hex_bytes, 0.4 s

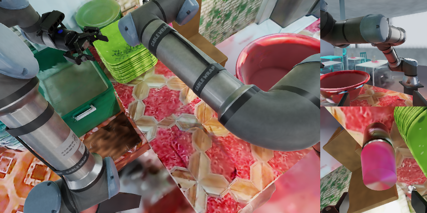R -39 517 695, 1 86 51, -100 0 2, 87. L -242 437 445, 93 -1 -38, -38 1 -93, 87. Camera 964, -9 89 45, 99 10 0

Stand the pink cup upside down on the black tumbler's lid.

7FD7C7649800800800000800800800800800800000
